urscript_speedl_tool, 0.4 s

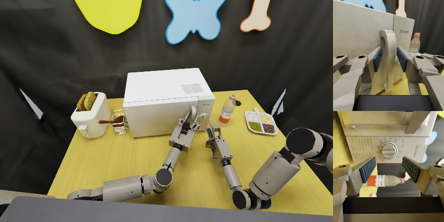R 200 539 434, -11 0 99, 0 -100 0, 55. L 116 495 459, 43 2 90, 90 0 -43, 31. Base. Head 3 45. Camera 673, -1 71 71, 100 2 0

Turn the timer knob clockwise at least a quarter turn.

speedl(in_tool([0.000, 0.000, 0.000, 0.00, 0.00, 0.00]), a=5) # right
rq_move(66) # right
speedl(in_tool([0.013, -0.002, -0.020, 0.00, 0.00, 0.00]), a=5) # left
rq_move(147) # left
set_base([0.000, 0.000, 0.000])
set_head([0.00, 0.00])
